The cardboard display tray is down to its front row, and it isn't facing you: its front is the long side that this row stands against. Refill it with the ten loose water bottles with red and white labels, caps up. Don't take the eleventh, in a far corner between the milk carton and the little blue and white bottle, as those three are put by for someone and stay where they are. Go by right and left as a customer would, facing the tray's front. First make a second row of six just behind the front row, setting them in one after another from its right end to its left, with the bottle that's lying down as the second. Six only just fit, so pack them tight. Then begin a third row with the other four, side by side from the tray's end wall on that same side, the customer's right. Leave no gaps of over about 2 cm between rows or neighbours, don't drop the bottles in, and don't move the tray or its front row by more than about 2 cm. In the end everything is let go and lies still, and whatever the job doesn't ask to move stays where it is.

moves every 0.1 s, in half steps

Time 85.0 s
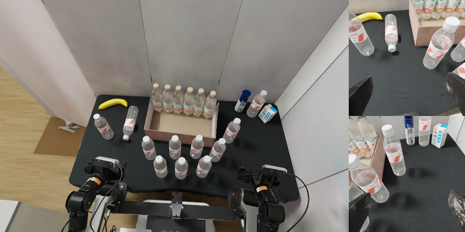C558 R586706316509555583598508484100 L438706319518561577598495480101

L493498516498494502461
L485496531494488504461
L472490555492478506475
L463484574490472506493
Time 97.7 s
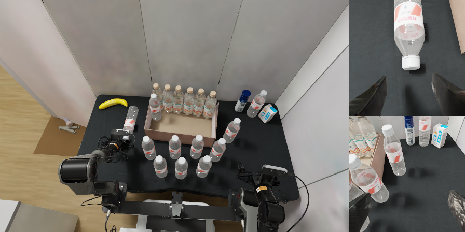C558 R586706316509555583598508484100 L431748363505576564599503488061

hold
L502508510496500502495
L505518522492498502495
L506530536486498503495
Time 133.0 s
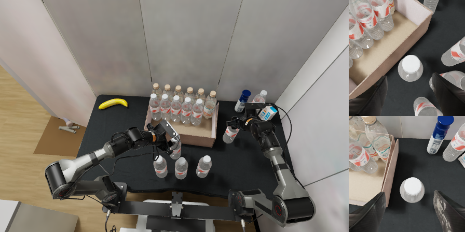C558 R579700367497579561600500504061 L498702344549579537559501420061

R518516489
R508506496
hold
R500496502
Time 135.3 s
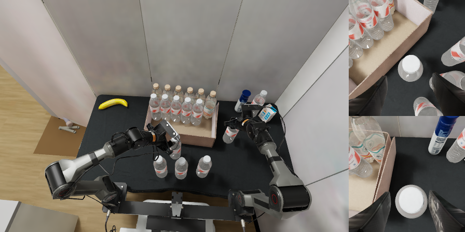C558 R579710374497578562600501504040 L498702344549579537559501420062

R502510504498500498460
R500510502498500498469
R500510502498500498469
R500510502498500498469
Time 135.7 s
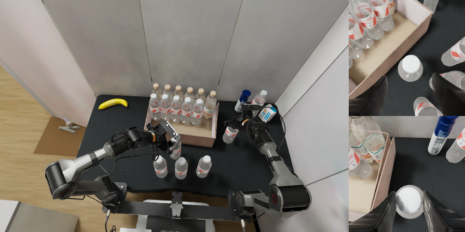C558 R579710374497578563600501504032 L498702344549579537559501420062

R500486510504500498490
R499460518512500499490
R497422518514500499490
R495382520516498499490
R483340523516496499490
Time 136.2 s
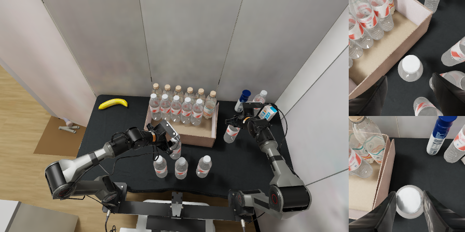C558 R579704374497579561600501503032 L498702344549579537559501420062

R469312525518492499490
R447310524518488499490
R435322523516486497490
R405366528512482503490
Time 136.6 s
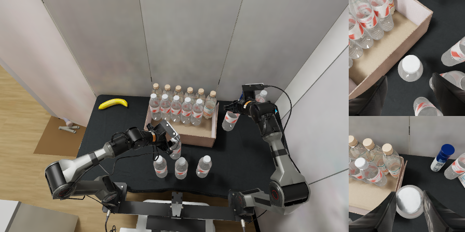C558 R570679378493576564599499511032 L498702344549579537559501420062

R379402533512482509490
R370462542513482513490
R370506548513482515490
R410546550514486507490
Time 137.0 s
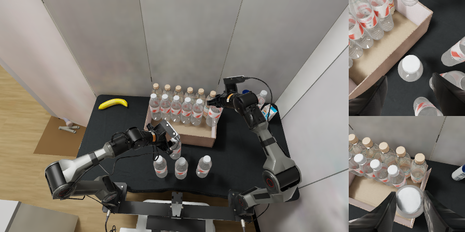C558 R550679383483577562597504522032 L498702344549579537559501420062

R444568552520488501490
R476564551524492499490
R492550552528492499490
R502522556528496501490
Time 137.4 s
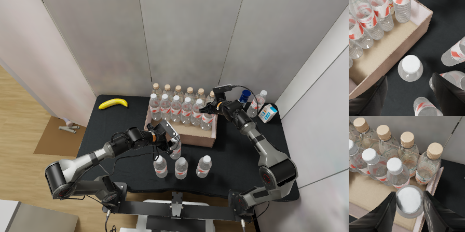C558 R546699387482577561596501527032 L498702344549579537559501420062

R507500562528496503490
R507480564526498505490
R505470564524498505490
R501466558522498505490
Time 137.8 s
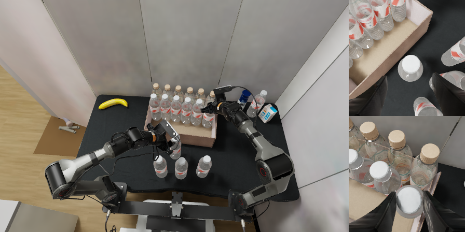C558 R549706394483575564596499527032 L498702344549579537559501420062

R496462554520498505490
R492460548520498507490
R492460542522498507490
R491464532518498505490
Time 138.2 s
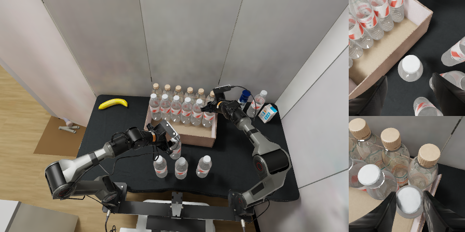C558 R550709398483575563596499527032 L498702344549579537559501420062

R491470524516498505490
R493482518508498504490
R495496514500498502490
R496504510494498500490
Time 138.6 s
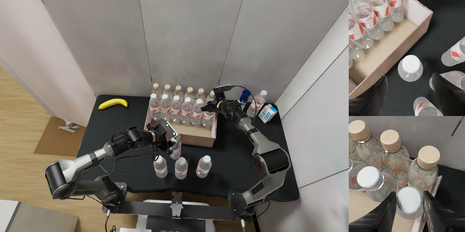C558 R550709398482575563596500528032 L498702344549579537559501420062

R496514506490500498490
R496514502492500498514
R496512500494500498514
R496512500494500498512
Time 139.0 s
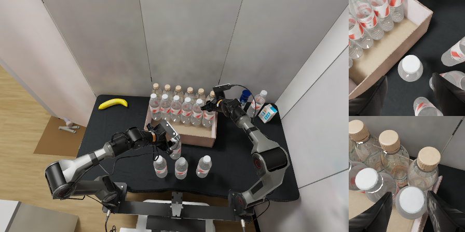C558 R550710399482576562596500528044 L498702344549579537559501420062

R496510500
R498508498
R498506498
R498506498
R496508498
R496506498
R498506498
R498506500
R498506498
R496506498
R498508498
R498508498
R496508498
R496508498
R498508498
R498506498
R496508498
R498490494 L508512504
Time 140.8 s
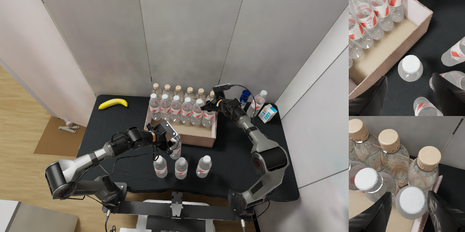C558 R550710399482577561596500528045 L498702344549579537559501420062

R500472490 L516524509
R501454470496496498500 L525538515
R500438452498494498500 L529548519
R494450414498486498518 L527548519
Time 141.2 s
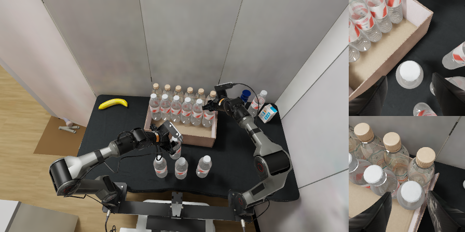C558 R551703395482577561596500529049 L502707346550578537559500419062

R487466384496480496518 L525542519
R484488361494474496509 L519532515
R483500351492470494500 L513526511
R485502346494468496500 L506518508498498502460
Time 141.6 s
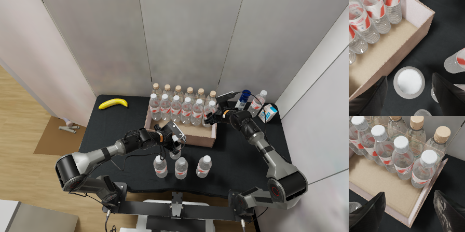C558 R549699373474578557591499542062 L505711348550578537559500419055

R485502346494468496500 L502514504498498502460
R487504346496466496500 L500510504498498502460
R489504348496466496500 L500508504498498502469
R492508354496464496500 L498508504500498502469
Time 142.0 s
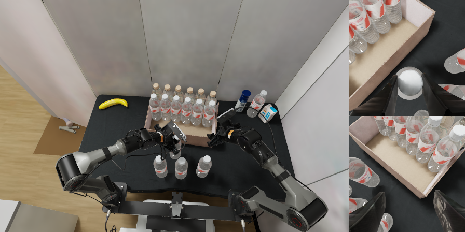C558 R547698348465578552581498558062 L505711348550578537559500419032

R494508360496464496500 L498508504500498502469
R495510376496466498500 L506482508504498496490
R497510388494468498500 L513458511508500490490
R498512408494472498500 L511420516509498488490
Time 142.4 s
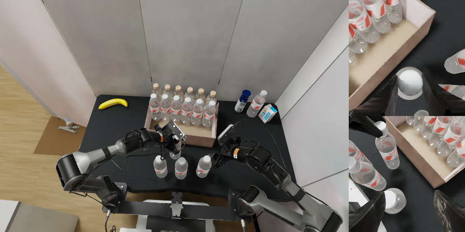C558 R545698328454578544568498574062 L505711348550579536559500420032

R499514420492476498500 L507382520511496487490
R496520444492482498500 L491342532511488485490
R494524462494488498500 L478314545511482483490
R495518478494494498500 L461310560509472484490
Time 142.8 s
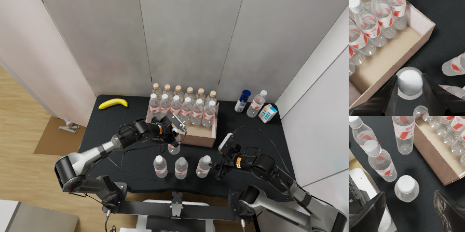C558 R544700320450578537559500580062 L503694351548579539563499423032

R497510488 L447318570507466488490
R500504496 L442352599511462487490
L441386623516458491490
L444442643520458491490
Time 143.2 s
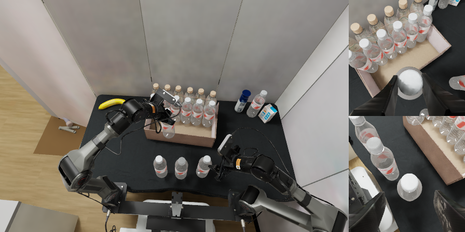C558 R544700319449578536559500581062 L495676366540577549578499437032

L444480649522458491490
L447528620518462491490
L452556594514466491490
L459566568514474493490
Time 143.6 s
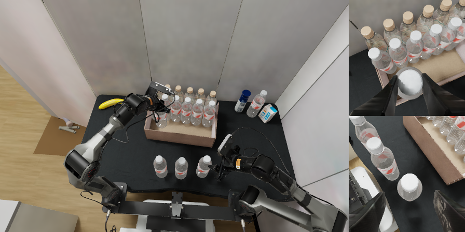C558 R544700319449578536559500581062 L485688382528577557589502454032

L464560556516480495490
L472536557520488495490
L479514561524494495490
L481492565524498493490
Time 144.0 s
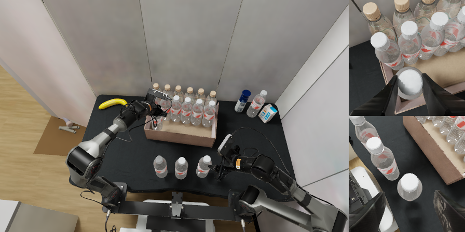C558 R544700319449578536559501581062 L480703387522578558592504460032

L481478563524500493490
L478470555522500493490
L476468547520500493490
L482472539518500493490
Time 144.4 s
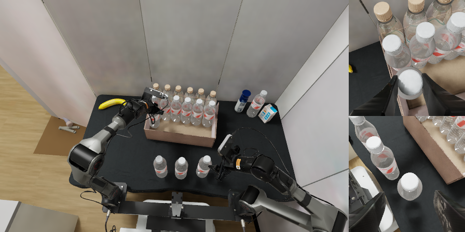C558 R544701319450579536559501581062 L475707393522577560592505461032

L486476535518500493490
L491480528516502495490
L493482526516502497490
L493488522510502498490
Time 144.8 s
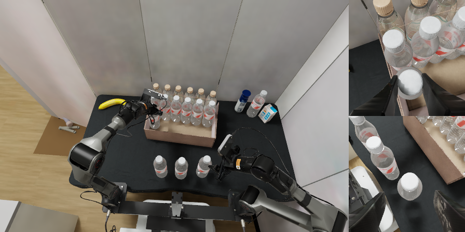C558 R544701319450579536559501581062 L474710393523577560592503461032

L491494516504500500490
L491504512498500500490
L490514508492500498490
L488514509494500500514
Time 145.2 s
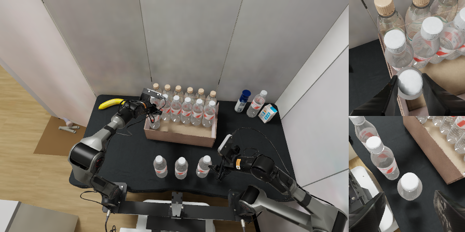C558 R544701319450579536559501581062 L474710394524577559592501461032

L490512506496500502514
L492512504496500502512
L492508504
L492506504
